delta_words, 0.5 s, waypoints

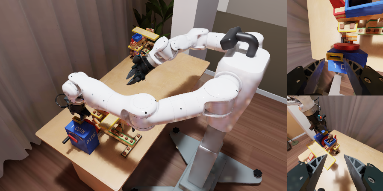R -81 730 831, -74 66 -14, -13 6 99, 48. L -336 841 684, -23 96 13, 83 27 -50, 48. Camera 1036, 0 71 70, 100 0 0

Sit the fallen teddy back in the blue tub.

R right 0 open 1 L right 7 up 87 near 4 tipaway 0 open 1
